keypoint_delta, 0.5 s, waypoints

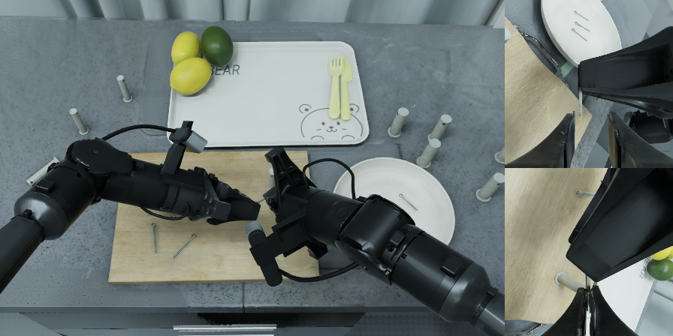R 27 577 295, -42 71 57, -41 -71 58, 2. L -10 575 277, 87 49 0, 40 -71 -58, 19. Camera 705, 0 86 51, 100 1 0

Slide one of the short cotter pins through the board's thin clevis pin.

R500500500498497502502503497 L500505504497505504500498498
